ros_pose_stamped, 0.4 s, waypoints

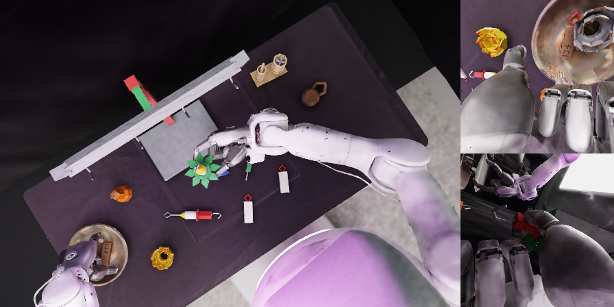R 433 65 201, -38 93 -1, -91 -37 21, 14, tips -47 -82 192, -45 -105 193, -27 -77 97, -7 -80 91, 11 -88 81. L 407 434 104, -29 7 -95, 95 8 -29, 79, tips -59 51 196, -60 143 197, -27 77 97, -6 80 92, 12 87 83. Camera 379 24 1045, 6 -5 -100, -58 -81 0
right_pose: {position: {x: 0.4328, y: 0.0650, z: 0.2012}, orientation: {x: -0.545, y: 0.456, z: 0.621, w: 0.330}}
right_gripper: {position: 0.0143}
right_thumb: {thumb_x: -0.0467, thumb_y: -0.0822, thumb_z: 0.1925}
right_index: {index_x: -0.0448, index_y: -0.1050, index_z: 0.1935}
right_middle: {middle_x: -0.0271, middle_y: -0.0773, middle_z: 0.0965}
right_ring: {ring_x: -0.0066, ring_y: -0.0798, ring_z: 0.0908}
right_little: {little_x: 0.0110, little_y: -0.0878, little_z: 0.0808}
left_pose: {position: {x: 0.4065, y: 0.4340, z: 0.1039}, orientation: {x: -0.673, y: -0.724, z: 0.073, w: 0.134}}
left_gripper: {position: 0.0787}
left_thumb: {thumb_x: -0.0594, thumb_y: 0.0511, thumb_z: 0.1961}
left_index: {index_x: -0.0599, index_y: 0.1427, index_z: 0.1965}
left_middle: {middle_x: -0.0272, middle_y: 0.0771, middle_z: 0.0971}
left_ring: {ring_x: -0.0064, ring_y: 0.0803, ring_z: 0.0923}
left_little: {little_x: 0.0120, little_y: 0.0874, little_z: 0.0832}

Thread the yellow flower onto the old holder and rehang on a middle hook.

right_pose: {position: {x: 0.4329, y: 0.0650, z: 0.2011}, orientation: {x: -0.545, y: 0.456, z: 0.622, w: 0.330}}
right_gripper: {position: 0.0000}
right_thumb: {thumb_x: -0.0468, thumb_y: -0.0820, thumb_z: 0.1926}
left_pose: {position: {x: 0.3926, y: 0.4137, z: 0.1041}, orientation: {x: -0.680, y: -0.720, z: 0.053, w: 0.124}}
left_gripper: {position: 0.0819}
